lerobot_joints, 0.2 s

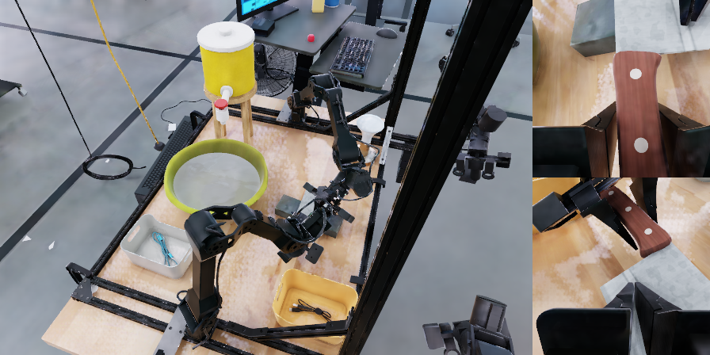R joints 34 136 99 -21 45 51, -195 63 55, 39 69 -61, 87 -49 1, 0. L joints -37 100 45 -9 -34 -18, -139 130 40, 22 -62 -75, -94 7 -33, 23. Camera -287 757 971, 23 -65 -72, -95 -33 -1
{"right_j1.pos": 34.1, "right_j2.pos": 136.3, "right_j3.pos": 99.2, "right_j4.pos": -20.9, "right_j5.pos": 44.8, "right_j6.pos": 50.6, "right_grip.pos": 0, "left_j1.pos": -37.0, "left_j2.pos": 99.9, "left_j3.pos": 44.8, "left_j4.pos": -9.0, "left_j5.pos": -33.7, "left_j6.pos": -17.8, "left_grip.pos": 29}

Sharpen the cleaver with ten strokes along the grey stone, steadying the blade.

{"right_j1.pos": 31.2, "right_j2.pos": 132.0, "right_j3.pos": 91.2, "right_j4.pos": -14.8, "right_j5.pos": 42.1, "right_j6.pos": 46.9, "right_grip.pos": 0, "left_j1.pos": -32.3, "left_j2.pos": 97.6, "left_j3.pos": 41.3, "left_j4.pos": -5.9, "left_j5.pos": -32.8, "left_j6.pos": -13.9, "left_grip.pos": 0}
